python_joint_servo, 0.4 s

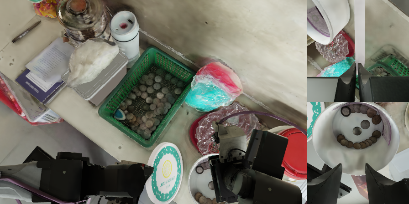R joints 15 87 73 -67 -7 -30, 256 -157 148, 12 17 -98, 71 -70 -3, 37. L joints -55 60 42 -39 5 99, 176 12 141, 24 -51 -83, -34 75 -56, 2. Camera 169 -12 795, 24 18 -95, 57 -82 -1
right.servo_j([0.263, 1.515, 1.273, -1.169, -0.131, -0.517])
right.gripper.move(0.037)
left.servo_j([-0.955, 1.045, 0.737, -0.676, 0.092, 1.726])
left.gripper.move(0.002)

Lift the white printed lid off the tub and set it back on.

right.servo_j([0.266, 1.496, 1.379, -1.242, -0.128, -0.512])
right.gripper.move(0.038)
left.servo_j([-0.954, 1.053, 0.734, -0.687, 0.101, 1.720])
left.gripper.move(0.000)
